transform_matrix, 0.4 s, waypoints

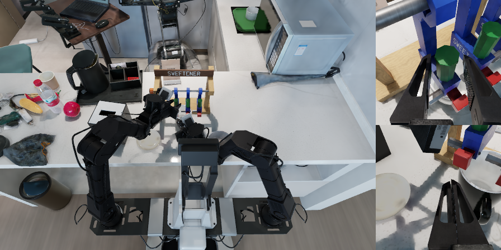R 343 58 130, 81 52 -28, 54 -84 0, 0. L 419 71 180, 78 -51 -37, -55 -84 0, 31. Camera -172 32 904, 55 -2 -84, -1 -100 1
right matrix: 0.235 0.542 0.807 0.343 0.152 -0.840 0.521 0.058 0.960 0.000 -0.279 0.130; gripper: 0.000
left matrix: 0.311 -0.547 0.777 0.419 -0.201 -0.837 -0.509 0.071 0.929 0.002 -0.370 0.180; gripper: 0.031

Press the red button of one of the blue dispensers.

right matrix: 0.233 0.543 0.807 0.344 0.153 -0.840 0.521 0.058 0.960 0.002 -0.279 0.130
left matrix: 0.311 -0.547 0.777 0.420 -0.199 -0.837 -0.509 0.071 0.929 0.003 -0.369 0.179; gripper: 0.009
